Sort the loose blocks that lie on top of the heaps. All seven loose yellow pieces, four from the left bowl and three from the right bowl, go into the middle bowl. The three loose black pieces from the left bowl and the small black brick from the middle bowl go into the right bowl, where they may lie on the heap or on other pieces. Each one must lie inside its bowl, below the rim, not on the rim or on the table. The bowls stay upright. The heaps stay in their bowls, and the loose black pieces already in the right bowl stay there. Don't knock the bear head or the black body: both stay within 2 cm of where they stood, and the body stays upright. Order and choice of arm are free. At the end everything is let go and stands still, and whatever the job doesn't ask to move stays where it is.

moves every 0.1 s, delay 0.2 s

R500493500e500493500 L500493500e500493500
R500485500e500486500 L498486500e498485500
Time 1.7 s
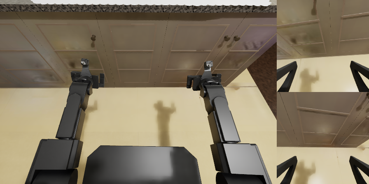C561 R581629347513552585598483495099e583607229 L441629349492551585599514501099e434607231

R500479500e500479500 L498479500e498479500
R499473500e500474500 L499474500e499473500
R500469500e500470500 L498470500e499469500
R500465500e500466500 L498466500e499465500
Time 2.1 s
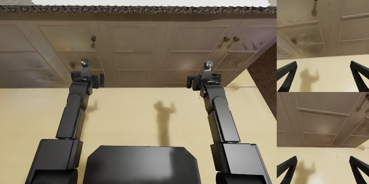C559 R581627348515552584598483494099e581604230 L441627353493551585599514500099e432605235

R500461500e500462500 L499462500e499462500
R500457501e500458500 L500458501e500458500
R501456502e500454500 L500458501e501454499
R501457502e498450499 L499459501e501450499
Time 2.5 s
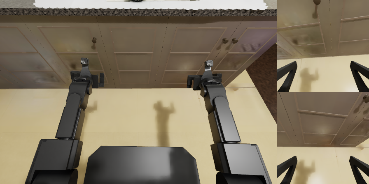C560 R581625347514553584598483495099e583604230 L441625350492552585599514501099e434605232

R500456502e497447499 L498458501e501446499
R499455502e496443499 L498458501e502442499
R499454503e495439500 L499457502e503439499
R498455503e494436500 L499457502e505435499
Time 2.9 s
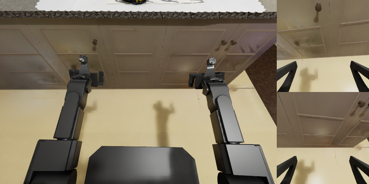C559 R580621348515553583598483494099e582604231 L439621351492553585599514501099e431604234

R497461504e493439499 L499463503e506439499
R498468504e491443499 L499469503e507442499
R498467503e491439499 L498468503e507438499
R499470502e491442499 L498471502e507441499
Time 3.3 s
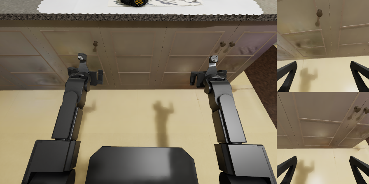C561 R582619347514552584598483494099e585604230 L441619349492552585599514501099e432605232

R498466503e491438499 L498467503e508437498
R499470503e491441499 L498470502e508440499
R498465503e491437499 L498466503e508436499
R498469502e491440498 L498469503e507439499
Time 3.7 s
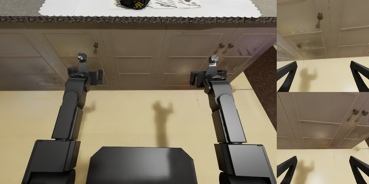C560 R582620348515553584598483494099e584604231 L441620351492552585599514501099e431605234

R498471503e491443498 L498472503e508442498
R498467503e491439499 L498468503e508438498
R498471502e491442499 L498470502e507441499
R498467503e491438498 L498466503e507437499
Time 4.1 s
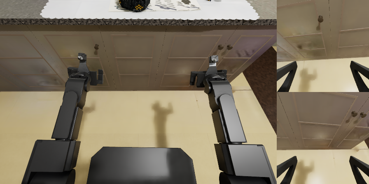C560 R583618347514552584598483494099e586603230 L442619349492552585599514501099e433604232

R498470502e491441498 L498470502e508440499
R498465503e491437498 L498466503e508436499
R499469503e491440498 L498469503e508439499
R498471503e491443498 L498472503e508442499
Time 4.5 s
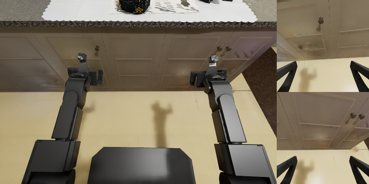C560 R578622345515553584598483494099e581607228 L437623348492552585599514501099e428608231

R499468503e491439498 L498468503e508438499
R499470502e491442498 L498471502e508441499
R499466503e491438498 L498467503e508437499
R499470502e491441498 L498470502e507440498
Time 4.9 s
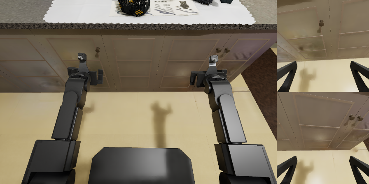C560 R581619348514552584598483494099e584604231 L440620350492552585599514501099e431605233

R499465503e491437498 L498466503e508436499
R499469502e491440498 L498470503e508439499
R498471503e491443498 L498472503e508442498
R499468503e491439498 L498468503e508438499
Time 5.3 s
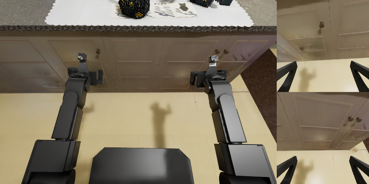C560 R582620347516553583598483493099e584605231 L442620352493552585599514500099e431605235

R499471502e491442498 L498470502e508441499
R498467502e491438498 L498467503e508437499
R499470502e491441498 L498470502e508440499
R498466503e491437498 L498466503e508436499
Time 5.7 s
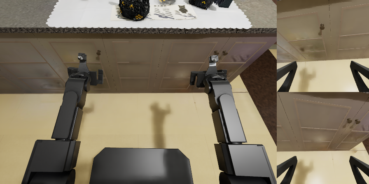C560 R582619348515552584598483493099e585604231 L442619351492552585599514501099e432604234

R499469502e491440498 L498470503e507439499
R498471503e491443498 L498472503e508442498
R499468503e491439498 L498468503e508438498
R499471502e491442498 L498471502e507441499
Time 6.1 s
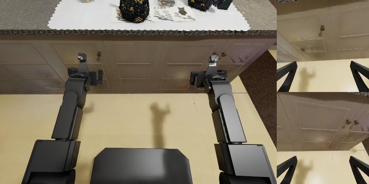C560 R582619348515552584598483494099e585604231 L441619351492552585599514501099e432605234

R499466502e491438498 L498467503e508437499
R499470502e491441498 L498470502e508440499
R499466503e491437498 L498466503e508436499
R499469502e491440498 L498470502e508439499
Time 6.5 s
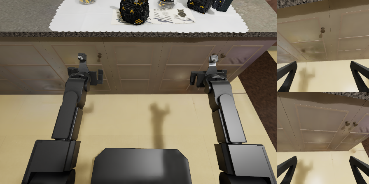C560 R585621351515553584598483493099e587606234 L444621354492552585599514501099e434606237

R498471503e491443498 L498472503e508442499
R499468502e491439498 L498468503e508438498
R499471502e491442498 L498471502e508441499
R499470502e491441498 L498470503e508440499
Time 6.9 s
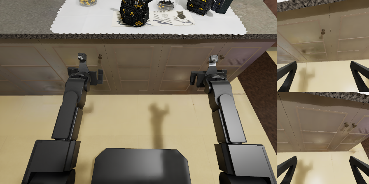C560 R583622349515552584598483493099e585607232 L442622353493552585599514500099e432607236

R499473502e491444498 L498473502e508443499
R499476502e491447498 L498475502e508446499
R499479502e491450498 L498479502e508449499
R499483501e491453498 L498482501e507452499
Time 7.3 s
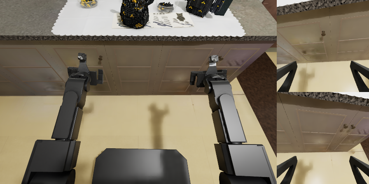C560 R582620346515551585598483494099e584605228 L441620349492551586599514501099e431606231

R500484500e492456498 L498483501e506455499
R499484500e492459498 L497483501e505458499
R498484500e492462498 L498483500e506461499
R498485500e492464498 L498483500e505464499
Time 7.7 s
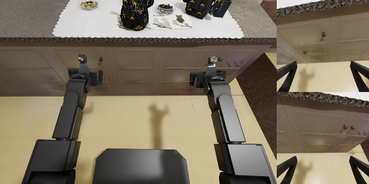C560 R581621347515552584598483493099e582604230 L440622351493551586599514500099e430605234

R499484500e494467498 L499483500e504466499
R500484499e496469498 L500484500e504469499
R500483499e496472499 L501484500e504472499
R500484500e497475499 L502484500e504475499
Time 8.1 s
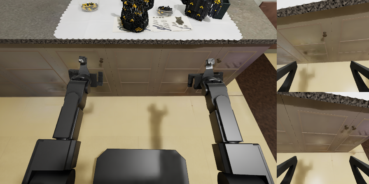C560 R580627348514552584598483495099e582608231 L438628351491551585599515501099e431608233

R501484500e498478500 L502484499e503478499
R503484500e499480499 L501484499e502480499
R502484500e499483499 L500485500e501483499
R501487500e499486499 L500487500e501486500
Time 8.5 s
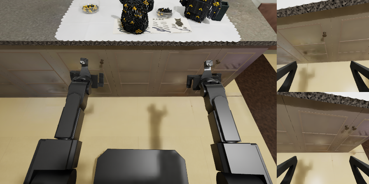C560 R579628349513552584598483495099e582606231 L439628351492552585599514501099e431606233

R501490500e499489499 L500491500e501489500
R501493500 L500494500
R501494501 L500496501
R501496501
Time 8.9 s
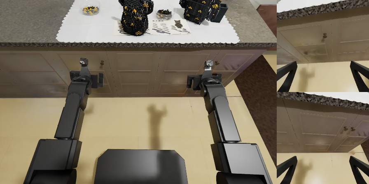C560 R582627349514552584598483495099e584605232 L441627352491552585599514501099e433606234

R501496501
R501496501
R501496501
R501497501
R501497500
R500498500
R500497501
R500498501
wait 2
R500499497 L499499500500500500460
R500499495 L499498500499500500460
R500499490 L498496501498501501460
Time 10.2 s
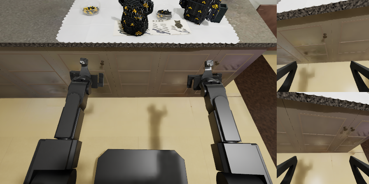C560 R582627349514552584598483495099e584605231 L441627352492552585599514501085e433606234

R500503484 L497493502497502501460
R501504477 L495488504497502501472
R501503474 L493483507497502502488
R501501470 L490479509497503503500
